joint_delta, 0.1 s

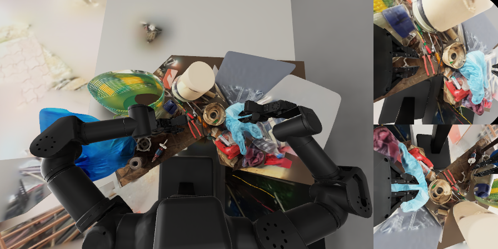R joints -54 -73 54 -114 -13 41 75, 437 -290 220, 2 31 -95, 100 -9 -1, 19. L joints 86 133 73 -122 79 49 0, 371 50 152, 12 -44 -89, -97 -26 0, 28. Camera 263 11 967, 15 1 -99, 5 -100 0

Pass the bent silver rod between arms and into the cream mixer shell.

R505493490497504496510501 L500500500500500500500501
